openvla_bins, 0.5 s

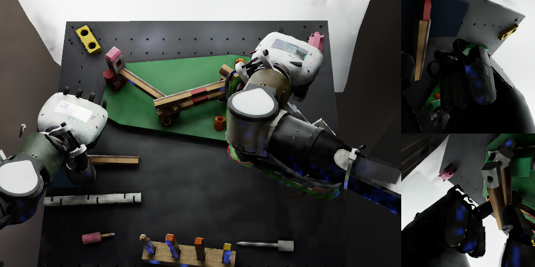R 90 -69 848, -51 -5 86, -61 73 -32, 12, tips 41 90 64, 42 52 68, 23 74 2, 36 73 -13, 47 71 -29. L -184 37 880, 37 42 83, 4 -90 44, 28, tips 35 -99 76, 32 -43 79, 25 -73 17, 41 -70 5, 56 -67 -8. Camera 854, -3 -37 -93

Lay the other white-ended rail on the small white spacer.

128 129 132 128 128 128 0 128 128 128 128 128 128 128 128 128 128 128 128 128 128 128 128 127 128 128 127 128 71 128 128 128 128 128 128 128 128 128 128 128 128 128 128 128
